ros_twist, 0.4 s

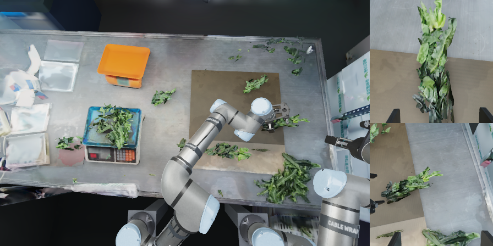R 420 -549 386, 36 -9 -93, -25 -97 0, 87. L 573 -408 122, 4 -47 -88, -100 -8 0, 87. Camera 298 6 1137, 25 6 -97, 1 -100 -5

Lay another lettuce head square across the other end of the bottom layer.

right_twist: {linear: {x: 0.000, y: 0.000, z: 0.000}, angular: {x: 0.00, y: 0.00, z: 0.00}}
right_gripper: {position: 0.088}
left_twist: {linear: {x: 0.002, y: 0.001, z: -0.001}, angular: {x: 0.00, y: 0.01, z: 0.01}}
left_gripper: {position: 0.088}
